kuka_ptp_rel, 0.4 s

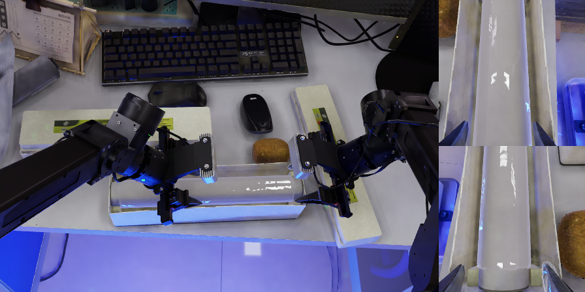R joints -6 116 88 -68 -39 -102, 372 -237 72, -2 64 -77, 100 4 0, 61. L joints -34 121 89 -28 33 47, 369 -52 64, 2 -68 -73, -100 -2 0, 52. Camera 9 -11 848, 49 -10 -87, -5 -100 8

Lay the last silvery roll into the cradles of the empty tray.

R: PTP_REL {A1 0.01, A2 0.19, A3 0.54, A4 -0.83, A5 -0.84, A6 -0.15}
R: GRIP(60.8)
L: PTP_REL {A1 0.50, A2 -2.29, A3 1.14, A4 -3.80, A5 0.20, A6 0.54}
